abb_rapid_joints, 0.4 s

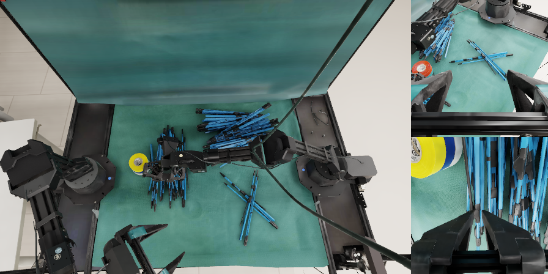R joints 1 53 -47 0 58 93, -20 191 66, -1 41 -91, -3 -91 -41, 5. L joints -60 12 -16 64 94 -88, -258 96 365, 49 -76 -43, -84 -55 1, 70. Camera -287 19 980, 43 -2 -90, -4 -100 0
T_ROB_R: MoveAbsJ [1.0,53.2,-46.5,0.2,58.0,93.1], vmax, fine, tool0;
T_ROB_R: g_MoveTo 5.4;
T_ROB_L: MoveAbsJ [-60.2,11.8,-16.1,64.5,93.8,-88.0], vmax, fine, tool0;
T_ROB_L: g_MoveTo 70.1;

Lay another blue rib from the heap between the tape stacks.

T_ROB_R: MoveAbsJ [1.1,53.2,-46.5,-0.2,58.0,93.2], vmax, fine, tool0;
T_ROB_R: g_MoveTo 18.5;
T_ROB_L: g_MoveTo 70.2;
